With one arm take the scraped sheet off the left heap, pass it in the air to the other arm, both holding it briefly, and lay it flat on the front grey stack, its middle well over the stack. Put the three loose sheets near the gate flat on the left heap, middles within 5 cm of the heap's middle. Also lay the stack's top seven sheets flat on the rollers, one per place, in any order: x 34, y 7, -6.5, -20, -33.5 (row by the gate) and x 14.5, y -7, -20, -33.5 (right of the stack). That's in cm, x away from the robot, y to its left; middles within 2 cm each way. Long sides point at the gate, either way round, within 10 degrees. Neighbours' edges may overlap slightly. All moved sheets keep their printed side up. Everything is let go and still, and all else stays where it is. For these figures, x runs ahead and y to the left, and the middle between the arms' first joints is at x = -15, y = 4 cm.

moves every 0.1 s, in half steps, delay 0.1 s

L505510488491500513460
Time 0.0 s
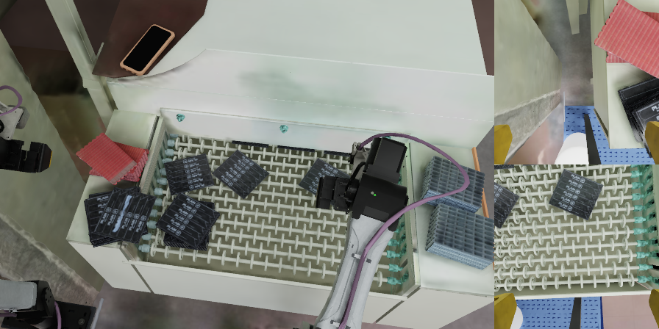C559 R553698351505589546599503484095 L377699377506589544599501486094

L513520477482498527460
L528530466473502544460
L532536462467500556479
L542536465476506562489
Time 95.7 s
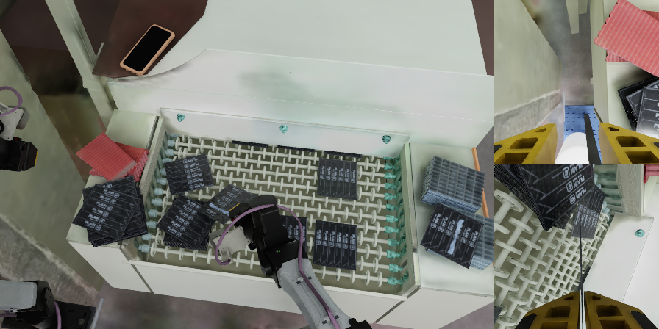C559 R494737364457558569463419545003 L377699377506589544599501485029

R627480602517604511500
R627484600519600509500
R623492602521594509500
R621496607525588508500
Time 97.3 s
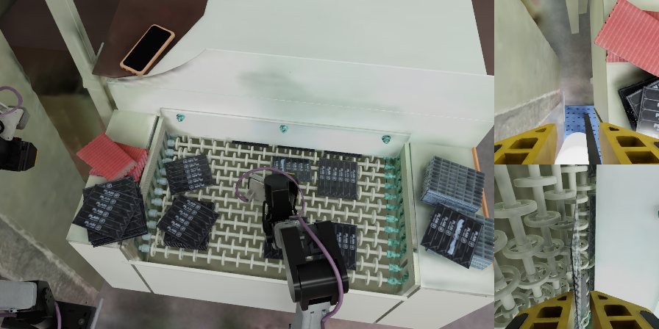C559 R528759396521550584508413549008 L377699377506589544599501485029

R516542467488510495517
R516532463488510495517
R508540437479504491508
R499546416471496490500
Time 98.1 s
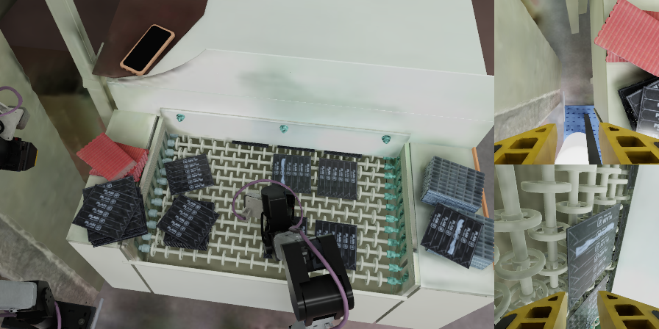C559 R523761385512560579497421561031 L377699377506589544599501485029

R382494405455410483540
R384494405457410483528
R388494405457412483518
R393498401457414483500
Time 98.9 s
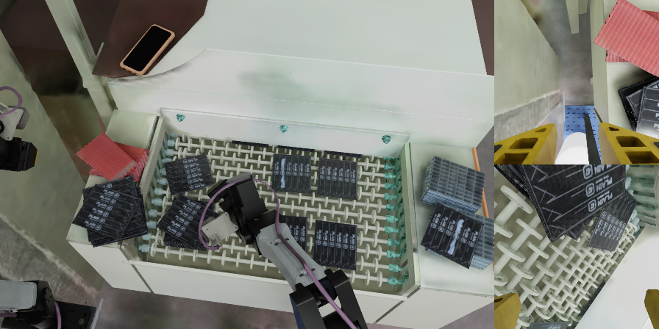C559 R481743369458575551440435547088 L377699377506589544599501485029

R419564459483468487500
R442568464483480485500
R472548476489490489500
R491530487494496492500
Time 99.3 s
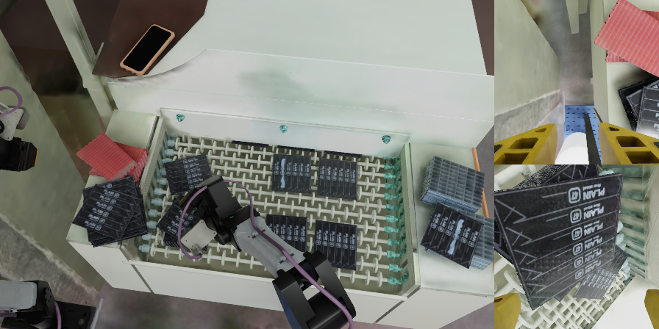C559 R468750363454579539431440541088 L377699377506589544599501485029

R504522494496500492500
R506520496496500492500
R508522494496500492500
R508522494496500492500
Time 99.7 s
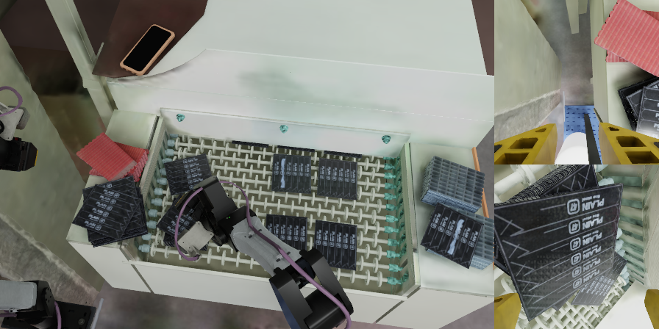C559 R468750364453579539431439540088 L377699377506589544599501485029

R508522494496500492500
R508520494496500492500
R508514494496500494500
R506510494
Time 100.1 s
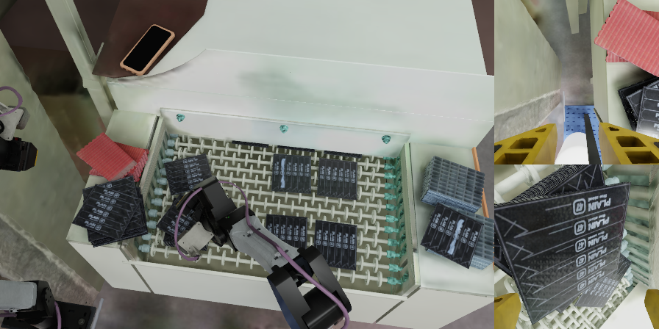C559 R468752364455581539430441541088 L377699377506589544599501485029

R504506494
R502504494
R502504496
hold
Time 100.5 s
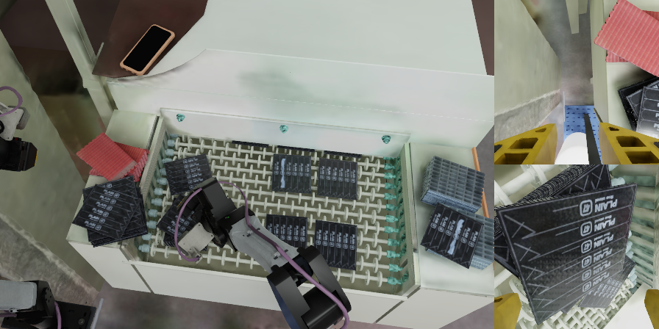C559 R468752363456581538430443542088 L377699377506589544599501485029

hold
hold
R504518498498500494500
R508536497495500488500
R510552497495500484500
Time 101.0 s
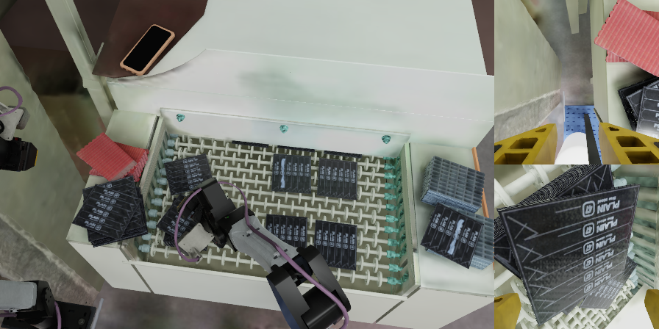C559 R469754363457582537429444542088 L377699377506589544599501485029

R512556495495500482500
R512554493493500482500
R512552493493500484500
R506546494493500486500
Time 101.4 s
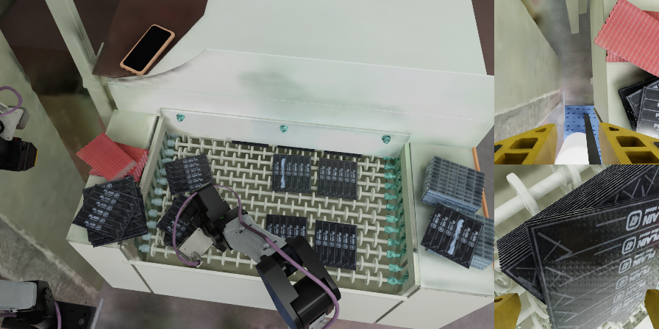C559 R470762362464587533424452544088 L377699377506589544599501485029

R502538496495498490500
R502520494498496496500
R507518488498494498500
R528518474496494498500
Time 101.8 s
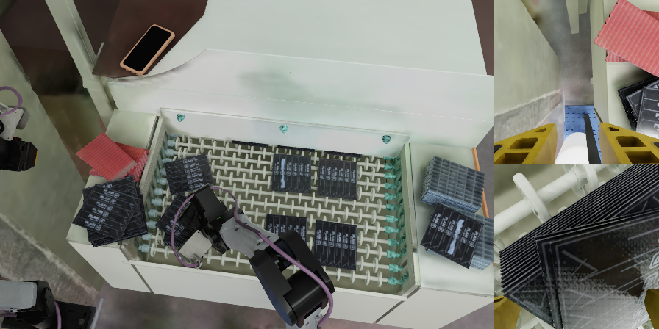C559 R470765362466588533423454544088 L377699377506589544599501485029

R550518461494494496500
R569516446492494497500
R580514437490496495500
R584518439488500493500
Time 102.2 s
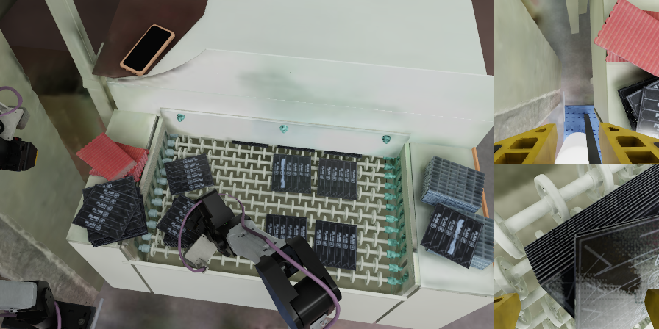C559 R474765359464587534422452540089 L377699377506589544599501485029

R575516445488502493500
R552508461488506495500
R532500474490508499500
R498484496497506508500
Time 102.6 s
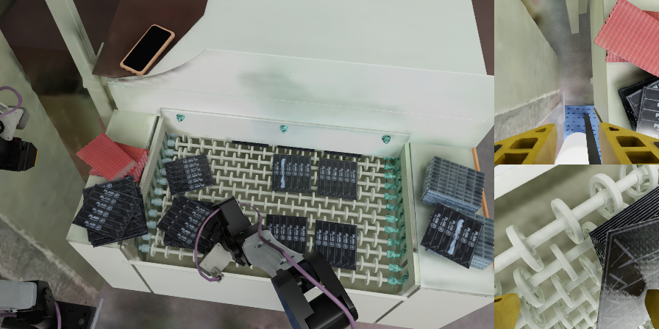C559 R482766354466588532422454542089 L377699377506589544599501485029

R473468518505506518500
R461466524507506522472
R454464531509504521472
R465472522507502516464
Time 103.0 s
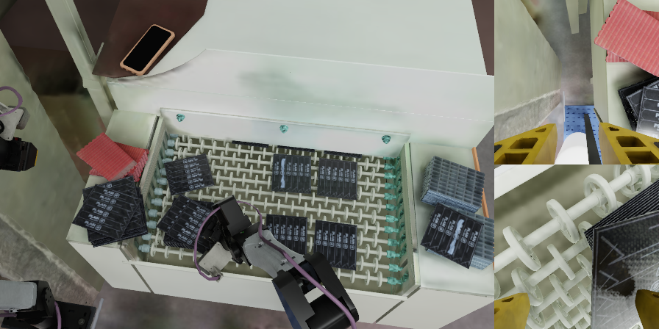C559 R481764355464587534424452543068 L377699377506589544599501485029

R479486509503500510477
R494482500505500516460
R500474498510500525461
R509460489514502533474
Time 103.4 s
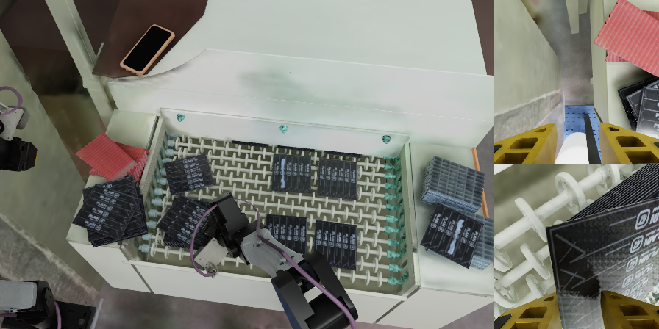C559 R476759358456581538428443539020 L377699377506589544599501485029

R530480470508502530486
R540482465504502526491
R538468470504502526493
R538450474501502520494
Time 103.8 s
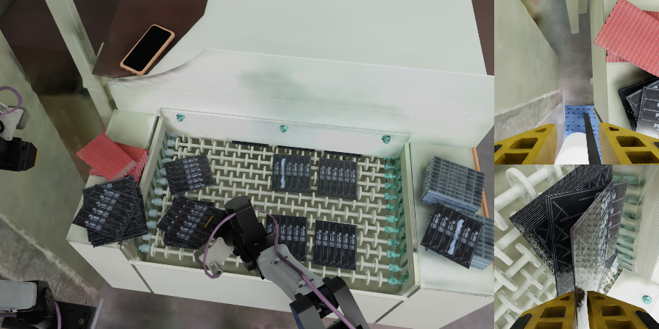C559 R478750357442566547440426530006 L377699377506589544599501485029

R537436480499500516495
R527454482497500510500
R515478485492498504500
R499484492498496504500
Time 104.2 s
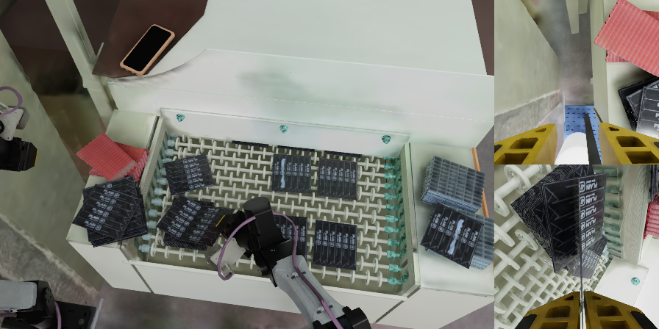C559 R484744355439563549445422532002 L377699377506589544599501485029

R496480496500496506500
R496482498502498506498
R496482498500498506498
R496482498
